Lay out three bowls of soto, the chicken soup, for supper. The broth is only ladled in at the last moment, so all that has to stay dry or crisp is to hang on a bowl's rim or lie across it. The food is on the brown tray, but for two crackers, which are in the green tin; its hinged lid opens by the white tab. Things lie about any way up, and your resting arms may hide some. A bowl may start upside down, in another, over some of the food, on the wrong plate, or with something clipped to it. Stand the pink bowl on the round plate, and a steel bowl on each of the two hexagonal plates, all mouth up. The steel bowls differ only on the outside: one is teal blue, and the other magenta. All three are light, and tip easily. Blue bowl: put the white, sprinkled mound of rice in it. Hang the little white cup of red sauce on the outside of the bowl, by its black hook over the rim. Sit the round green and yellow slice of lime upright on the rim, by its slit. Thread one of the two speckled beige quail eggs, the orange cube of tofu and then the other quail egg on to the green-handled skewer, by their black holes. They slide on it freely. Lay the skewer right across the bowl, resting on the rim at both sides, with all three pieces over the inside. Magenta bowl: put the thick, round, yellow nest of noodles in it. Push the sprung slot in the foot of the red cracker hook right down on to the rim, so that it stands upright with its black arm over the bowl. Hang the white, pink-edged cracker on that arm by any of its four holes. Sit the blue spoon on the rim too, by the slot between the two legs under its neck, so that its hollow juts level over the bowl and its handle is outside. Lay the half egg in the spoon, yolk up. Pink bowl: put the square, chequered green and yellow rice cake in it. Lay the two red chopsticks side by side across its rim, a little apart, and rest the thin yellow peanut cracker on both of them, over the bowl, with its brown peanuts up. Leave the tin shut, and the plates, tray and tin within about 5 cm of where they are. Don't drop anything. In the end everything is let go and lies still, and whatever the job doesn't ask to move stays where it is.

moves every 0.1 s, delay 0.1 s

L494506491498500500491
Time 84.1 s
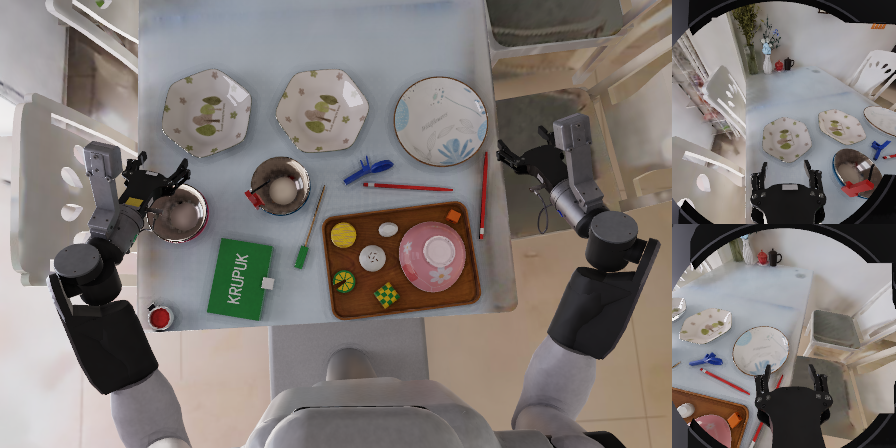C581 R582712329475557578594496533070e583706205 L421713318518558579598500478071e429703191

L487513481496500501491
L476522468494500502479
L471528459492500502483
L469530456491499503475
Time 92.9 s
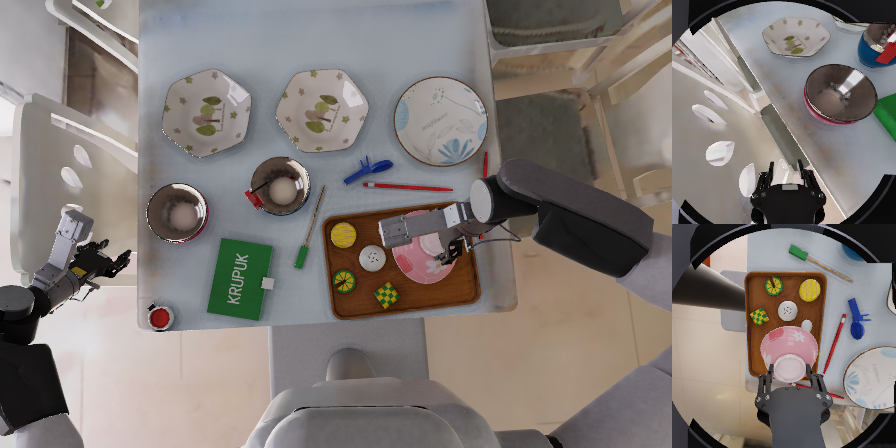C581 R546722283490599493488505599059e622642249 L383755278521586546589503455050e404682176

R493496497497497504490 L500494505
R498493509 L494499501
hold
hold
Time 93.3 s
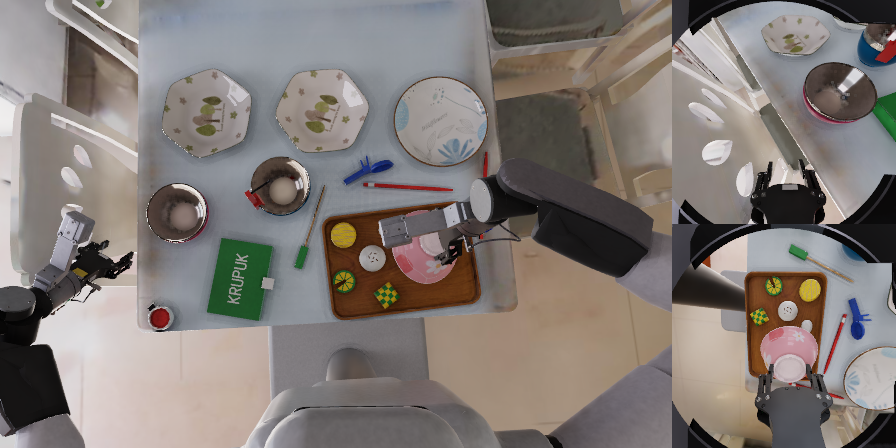C581 R545721281487599490484508598059e623642247 L384754280520586547588504453050e404681175

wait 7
R496495506506500504490 L499487500
R493490511511501509490 L498474500
R490485515517501514490 L503461502
R489482519521501516490 L508455503
R489481518521502517490 L516445506
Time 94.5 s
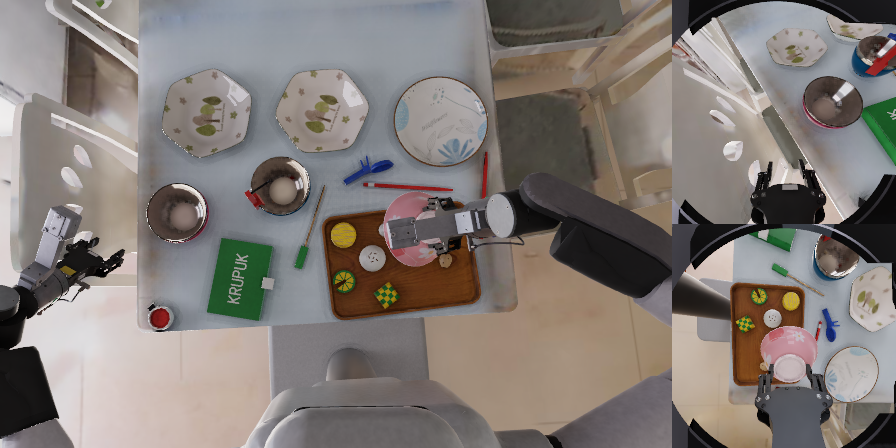C581 R540715289469594514486481597059e628642238 L384740281520586547589504454050e401678174

R489481518521502517490 L521438507
R489483518522502517490 L533441512501504498500e482476503
R489484518521502517490 L543449516501506495500e479475510
R490486516521502517490 L550461516499509494491
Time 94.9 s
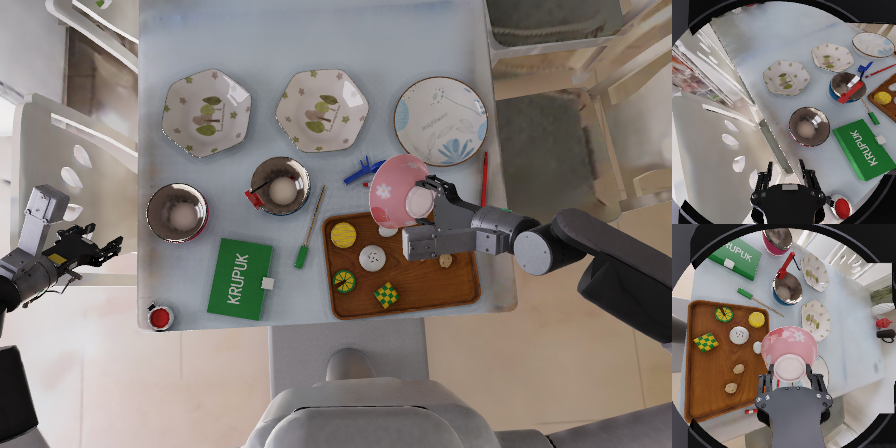C581 R534705299447572545498447585059e633641225 L397716285526585546587500451050e396672176

R490488516521501517490 L556467519499510492490
R489491515520501517490 L559469521500510491488
R490492517520502517490 L559468521500510491493
R488494517519501517490 L559468521500510490485e483480535
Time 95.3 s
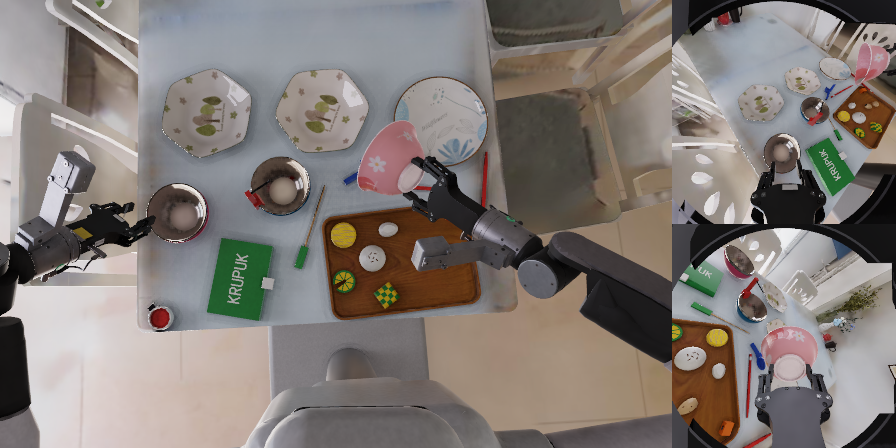C581 R529697308434537566517422561059e633642222 L420703293543581540579488440037e390667187

R487496517519501517490 L558468521500511491487e484478537
R487496517520501518490 L556472519499510492492
R486497517520500518490 L558471521500510491500
R486498517520500516490e477544528 L560471523501510490500e504504550
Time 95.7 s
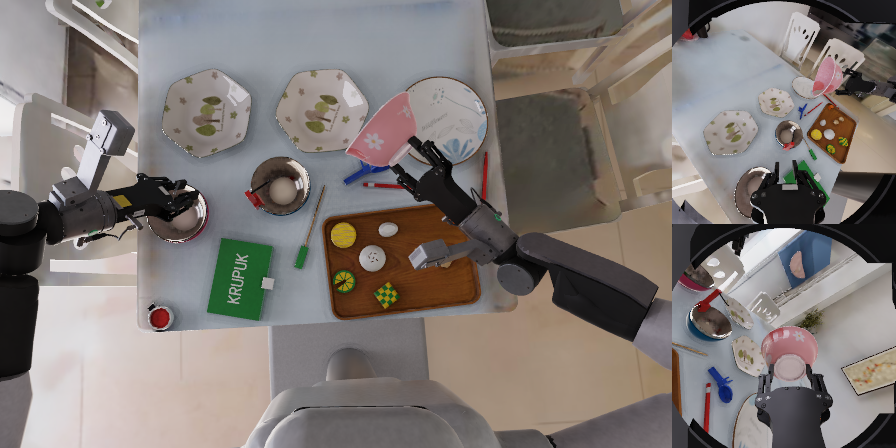C581 R524691317431495572540414533059e628652232 L445691301559574532567476430025e387663204

R486498517519501516490e473547525 L562471524501510489500e511509553
R490500513514501513490 L562474523500511490500
R491502509509501508490 L565474522500511489500
R495500505505500504490 L566475522500511489500
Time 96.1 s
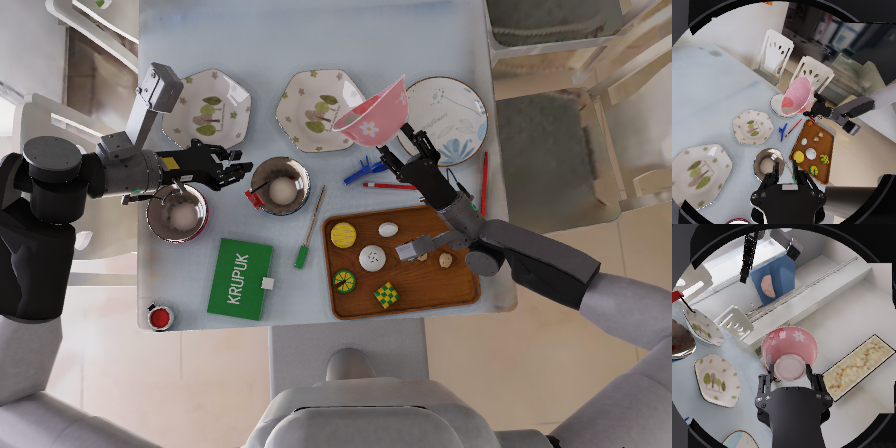C581 R520689323435468569555417513059e620665240 L469681310574564523553467422025e393667225

R497501501 L566476521500511489500
L563477520500510489500
L560478518500510489500e529495542
L546484514500508492500e520490531
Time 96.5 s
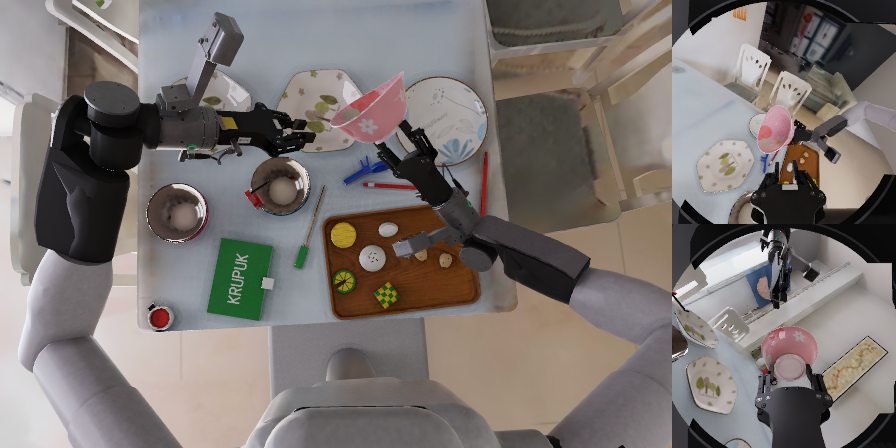C581 R520690323435466568555418512059e619667242 L495671318586550511534459415025e404670242

L531490510500505496500
L516495505
L506499501
hold
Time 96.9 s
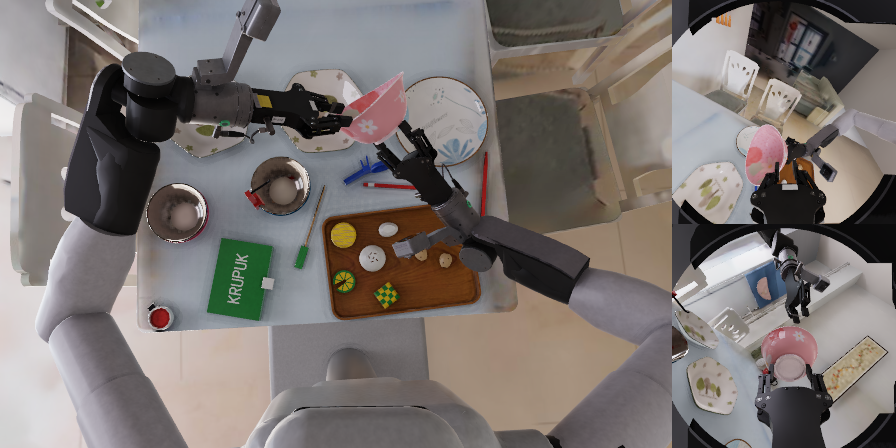C581 R520690323435466568556418512059e618667242 L502669321588547508530458414025e410668249

L501501499
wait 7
L509505501
L517510503501500499500
L518511502
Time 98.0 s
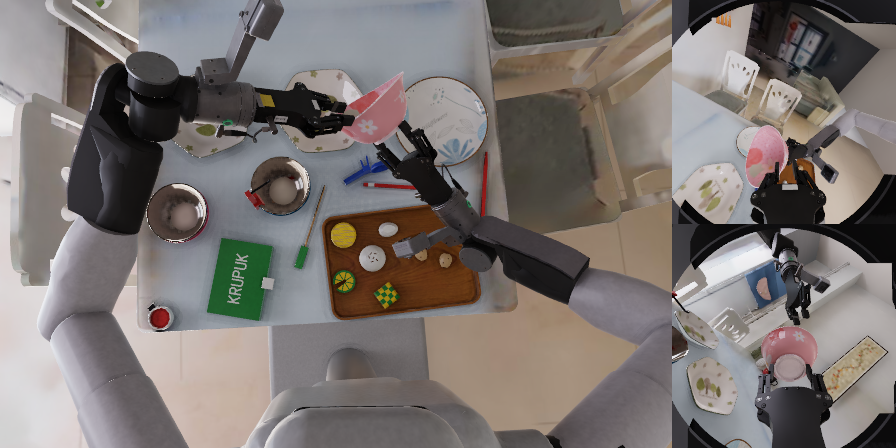C581 R520690323435466568556418512059e618667242 L505670322588547508529459413025e411669250

L513510501e502500502
L511507501e499496502
L510507502
L508505501500500500485
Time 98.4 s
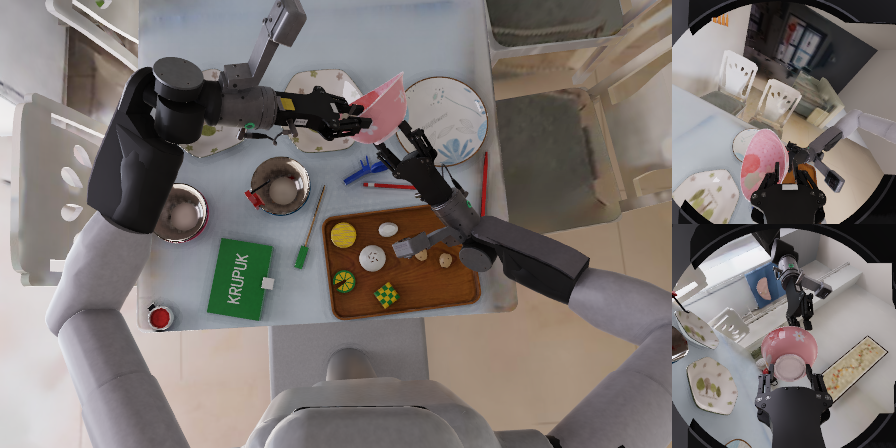C581 R520690323435466568556418512059e618667242 L510674322588546508529459414025e413669251

L507503500500501499485
L503502500500500500482
L501502500500500500490e493491500
Le493491500
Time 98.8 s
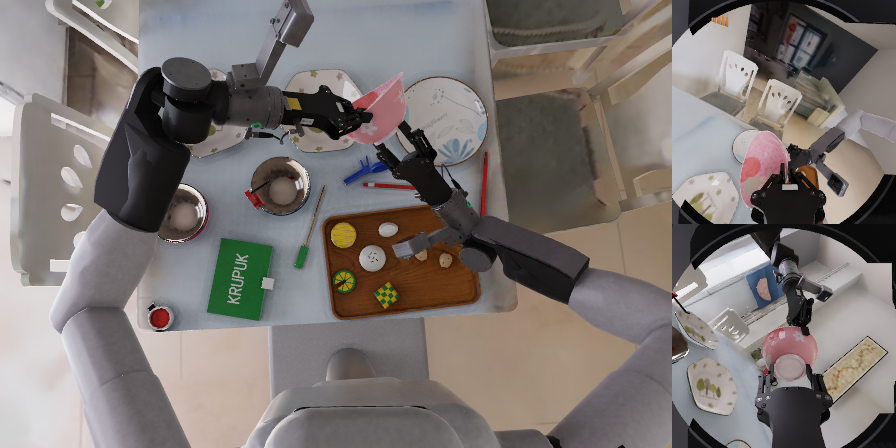C581 R520690323435466568556418512059e618667242 L512674323589545508529459413005e413669252

hold
hold
hold
R500500500500500500514
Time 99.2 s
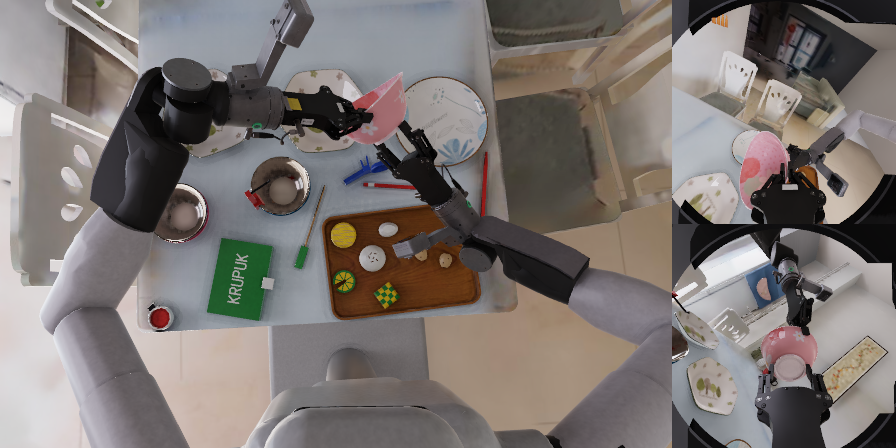C581 R520690323435466567556418512059e618667242 L512674322589545508529459413005e412668252

R500500500500500500512
R500500500500500500510
hold
R511506489
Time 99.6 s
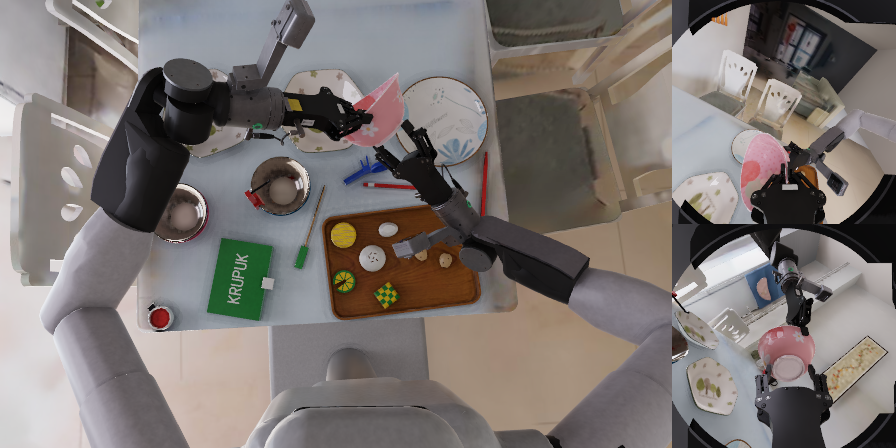C581 R520690323435466567556418512069e619667241 L512675322589546507529459413004e412668252

R522512477
R525517474
R522516476
R513510486
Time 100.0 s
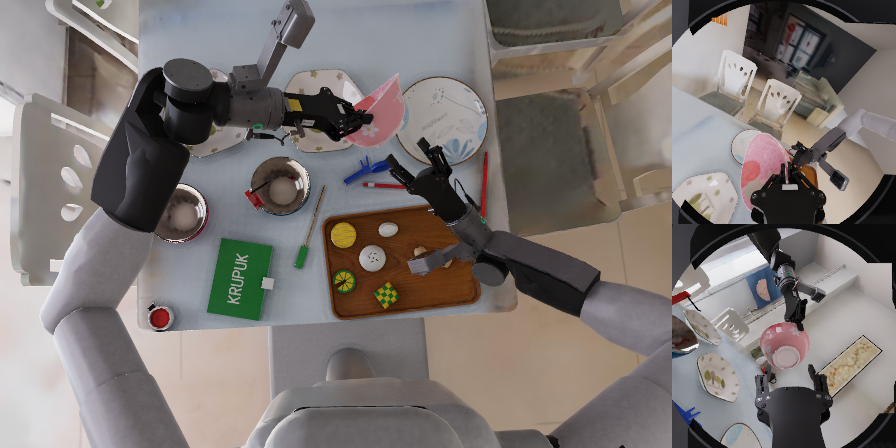C581 R528693314435465567556418511070e622665237 L512675322589546507528459413004e412668252

R504506494
R500502498
R500501498
R500501498
R500501498
R500502499
R500502499
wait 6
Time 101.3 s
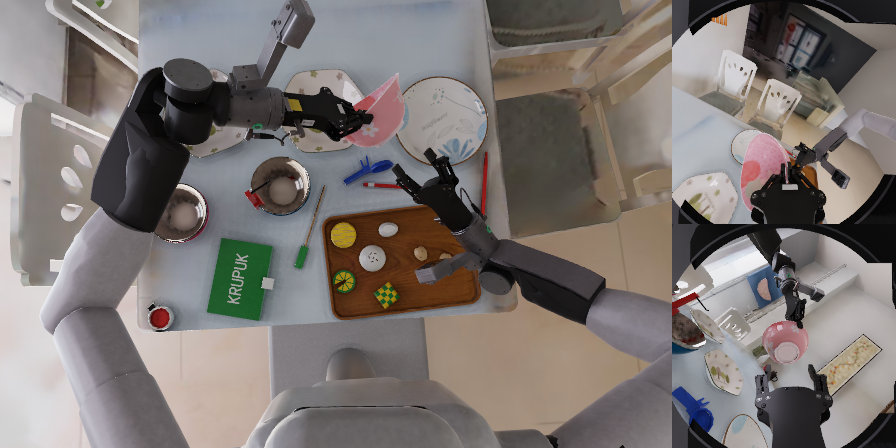C581 R529694313435465567556418512070e624663234 L512675322589546507528459413004e412667252

R509500500493501500500 L508509502506502504498
R518499501486501499500 L515517504512504507498
R530497501479500498500 L527526503517508510498
R537494503474500498500 L533533504522510513498
R541492503473501497500 L537537503523510514498
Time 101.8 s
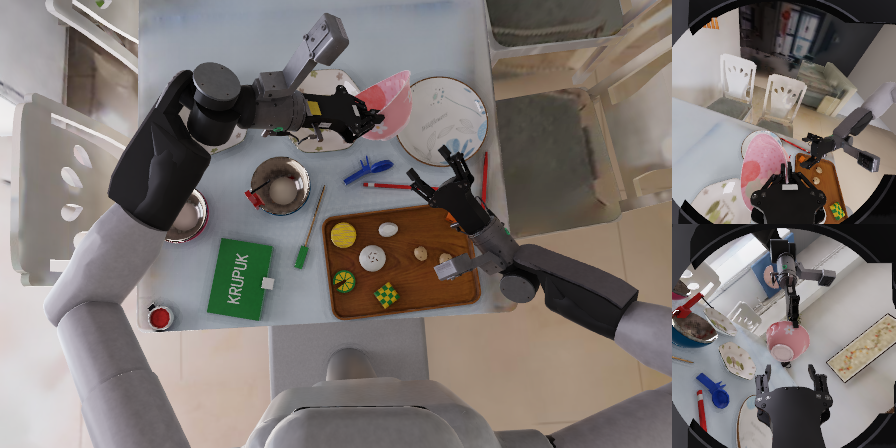C581 R540697313435490575555425538070e630652226 L520685326582556513525487404004e416667255

R541490502474501497500 L536539504523510514498
R541491503475501498500 L536541504523510514498
R542493504475501497500 L535544504523510514498
R541496504475501497500 L536547503523510514498
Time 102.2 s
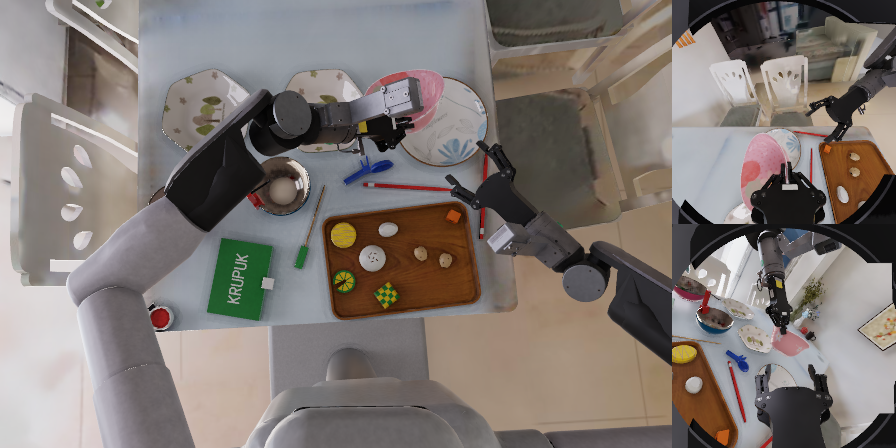C581 R556697313435524572553446566070e635636211 L533702329572565525511526404004e424667260

R542497505475501497500 L536550504523510515498
R542501506474501497500 L535550503522510514498
R543502507474502497500 L534548503521509514498e535512505
R540503507475501497500 L525539501515507511498e529511502
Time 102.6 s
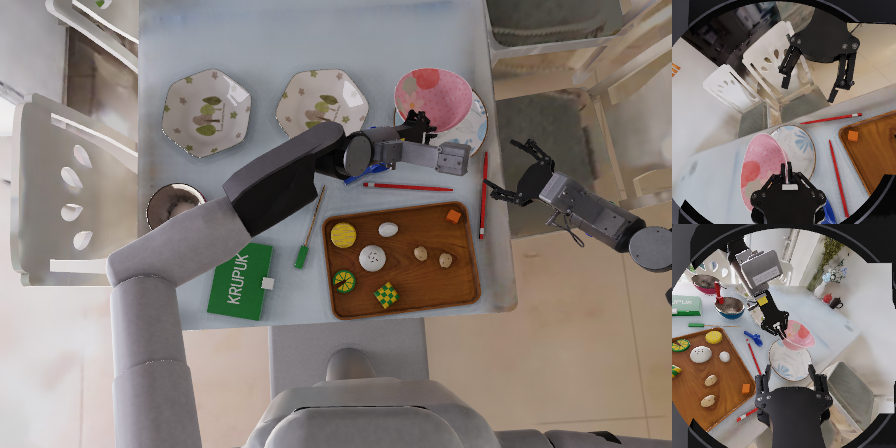C581 R572700313437554556552476582070e635631206 L546721334561568541490558419004e435669263

R538503507476501498500 L520529497510505507498
R527501507482501499500 L509515500505502503498
R519500507488501499500 L503506499
R508499505495500500500
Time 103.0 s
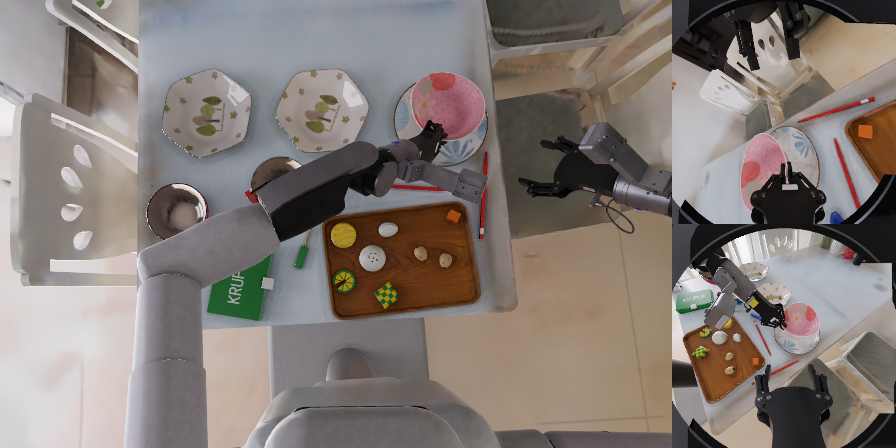C581 R585703313439570538552499585070e635634210 L551728333559567544484563425004e442671264

R502497504
R499497502
R499498501
R499498501
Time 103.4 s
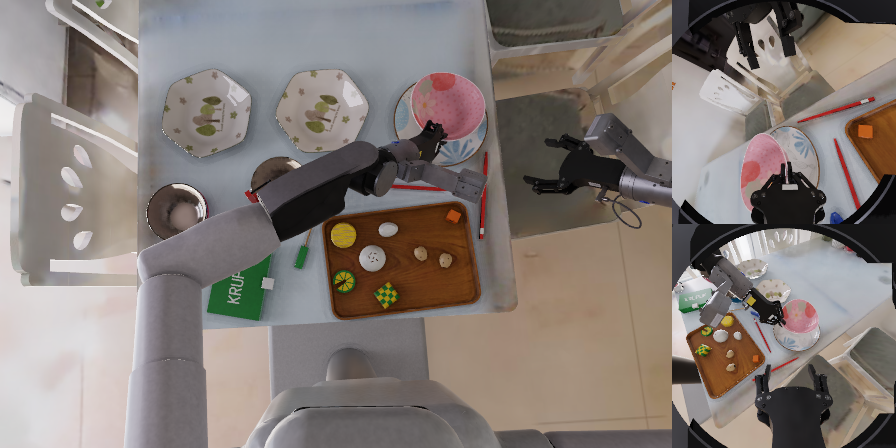C581 R585703314439570537552500585070e635635212 L551728333559567544484563424004e442671264

R499498501
R499498501
R499498501
R499498501
R499498501
R499498500
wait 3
L500506501501503502498
L500513502502505504498
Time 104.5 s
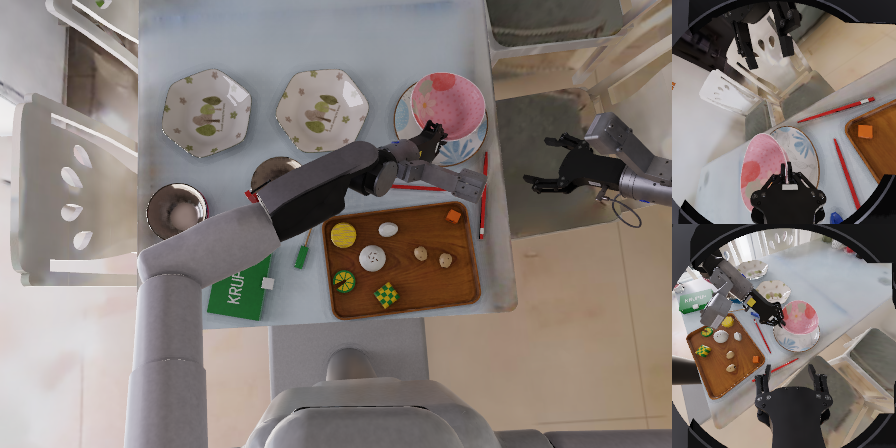C581 R585702314439570538552500585070e635635212 L552729333560568543482564425004e442671264

L499516502501503503498
L500515501
L500514501
L500514500
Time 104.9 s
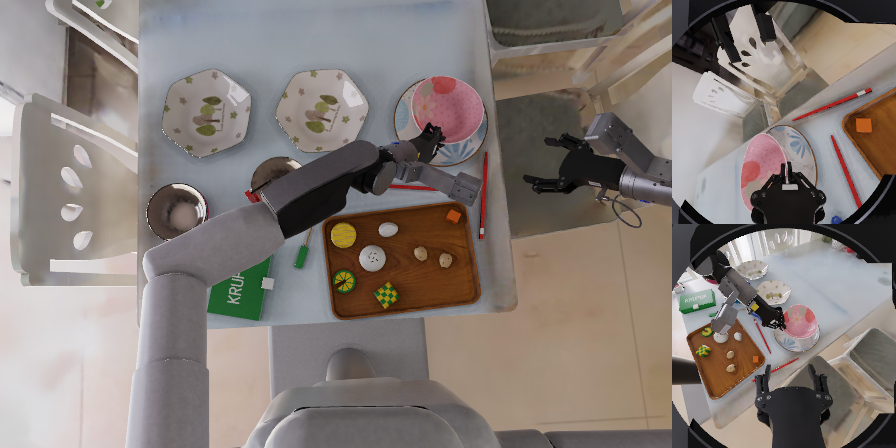C581 R585702314439570538552500585070e635635212 L551735334559569542478564426004e444672264

L500510500
L500507500
L500503500
hold
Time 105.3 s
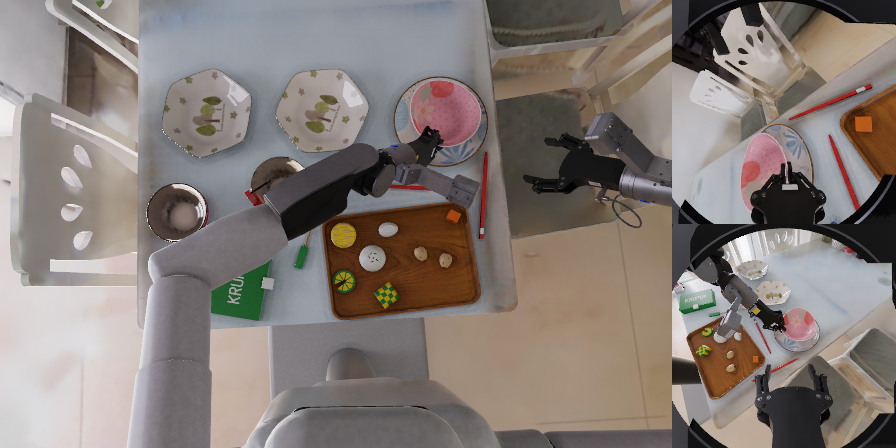C581 R585702314439570538552500585070e635635212 L551738334559569542478564426004e445673263

L500500500500500501514
L500500500500500501514
L500500500500500500511
hold
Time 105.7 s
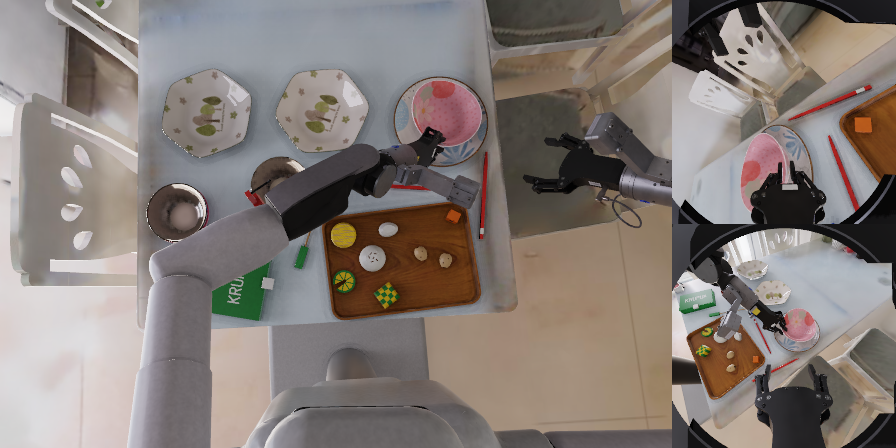C581 R585702314439570538552500585070e635635212 L552738334559569542478564426016e445673263

hold
hold
L495492498
L491484495
L486474492
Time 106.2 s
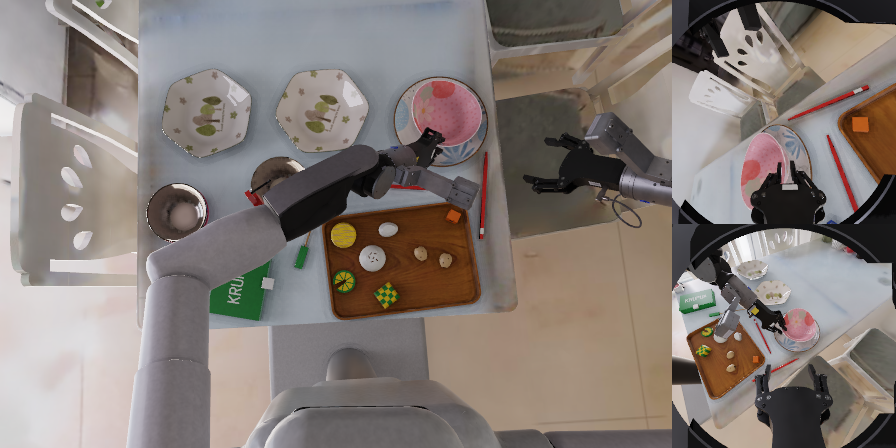C581 R585702314439570538552500585070e635635212 L550736332559569541478563426016e442672263

L484467490
L481461488
L480458487
L473452489501501503500
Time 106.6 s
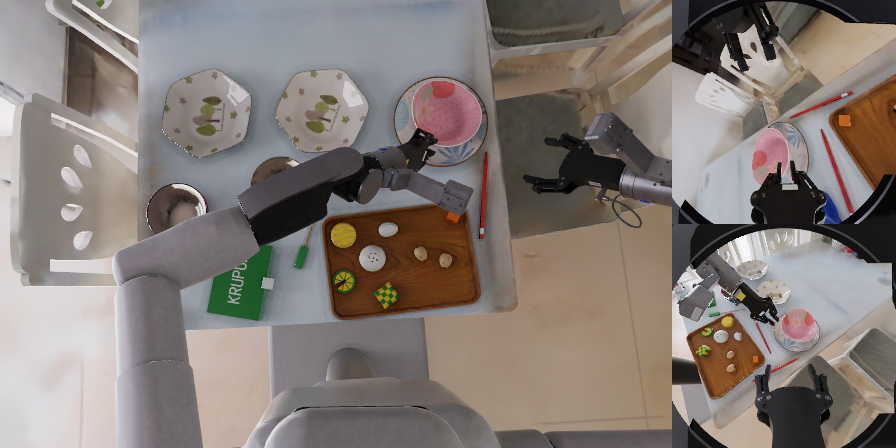C581 R585702314439570538552500585070e635635212 L543722327559569541478563426016e431667263

L467448491500502505500
L453462493500504510500e465473494
L440480491500506514500e463475489
L434492489499506515500
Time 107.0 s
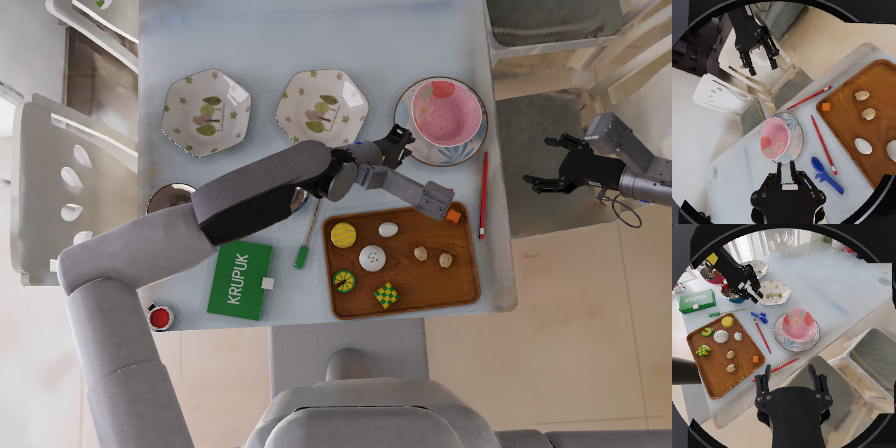C581 R585702314439570538552500585070e635635212 L524709322551578536464557426016e418656261

L432496489500506516500
L432498488499506517509
L432498488499506517509
L432498489499506517506
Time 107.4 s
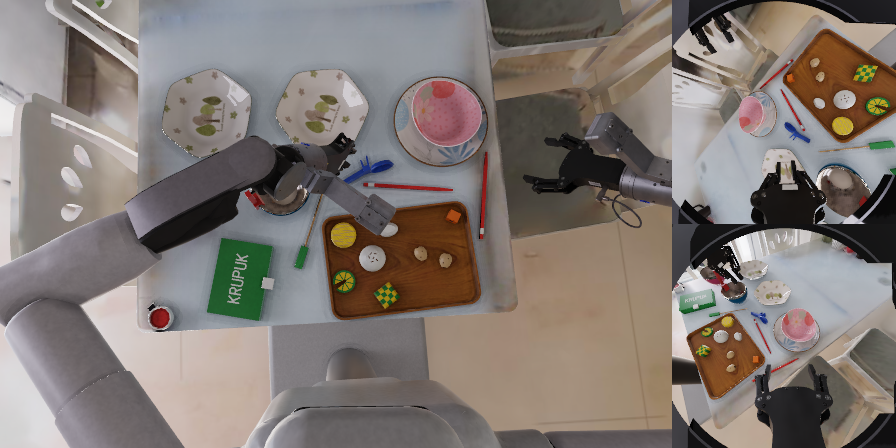C581 R585702314439570538552500585070e635635212 L497708316534589530445545430024e404647253

L432499488499506517500
L433498488499506516500
L433498487498506516500
L432499487498506517500
